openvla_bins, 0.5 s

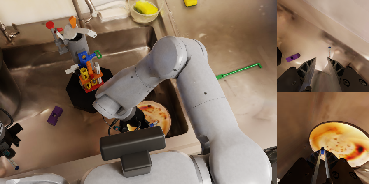R 38 130 1110, 51 40 76, -58 -50 65, 7. L -424 188 964, 0 44 90, -70 64 -32, 30. Camera 1115, 0 -44 -90

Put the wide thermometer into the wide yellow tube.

128 128 128 128 128 128 0 108 141 160 130 132 130 94
